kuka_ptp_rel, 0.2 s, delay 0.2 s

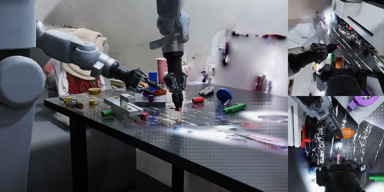R joints 24 54 -96 86 20 -37 -53, 476 -265 29, 1 -16 -99, 99 12 -1, 11. L joints 32 -63 53 -96 57 22 17, 464 -173 71, 59 -69 -42, -11 45 -89, 24. Camera -278 -1018 304, 61 76 -22, 78 -62 0

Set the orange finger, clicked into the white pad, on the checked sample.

R: PTP_REL {A1 0.50, A2 1.05, A3 -1.73, A4 -0.61, A5 2.46, A6 0.12, A7 1.53}
R: GRIP(0.0)
L: GRIP(0.0)
